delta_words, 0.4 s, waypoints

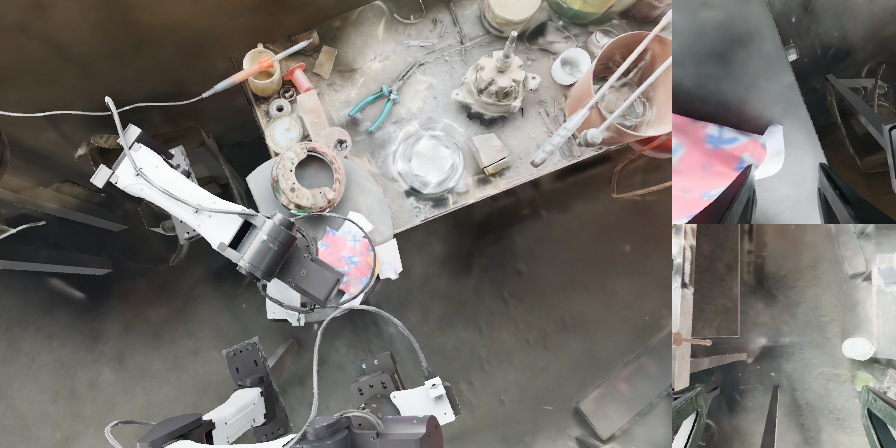R 106 773 -157, 46 87 18, 38 -1 -92, 98. L -72 859 43, 7 100 0, -100 7 -3, 41. Camera 1084, 0 99 13, 100 0 0

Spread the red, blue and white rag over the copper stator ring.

R right 0 L left 2 down 10 tipaway 1 tipleft 2 close 1
